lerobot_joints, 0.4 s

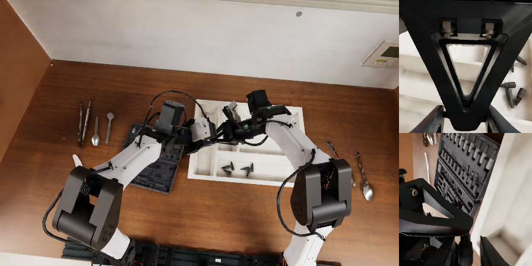R joints 17 119 91 -51 -54 6, 374 5 138, -12 82 -57, 20 -54 -82, 22. L joints -18 100 61 -10 42 46, 373 18 138, 26 -79 -56, -96 -25 -9, 33. Camera 58 35 845, 43 3 -90, 10 -99 2
{"right_j1.pos": 16.8, "right_j2.pos": 119.1, "right_j3.pos": 91.2, "right_j4.pos": -50.6, "right_j5.pos": -54.4, "right_j6.pos": 6.3, "right_grip.pos": 23, "left_j1.pos": -17.7, "left_j2.pos": 99.5, "left_j3.pos": 61.0, "left_j4.pos": -10.4, "left_j5.pos": 42.2, "left_j6.pos": 45.6, "left_grip.pos": 36}

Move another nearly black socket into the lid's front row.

{"right_j1.pos": 15.0, "right_j2.pos": 119.7, "right_j3.pos": 94.6, "right_j4.pos": -58.0, "right_j5.pos": -53.6, "right_j6.pos": -0.9, "right_grip.pos": 23, "left_j1.pos": -16.4, "left_j2.pos": 99.5, "left_j3.pos": 60.4, "left_j4.pos": -11.5, "left_j5.pos": 43.0, "left_j6.pos": 48.0, "left_grip.pos": 30}
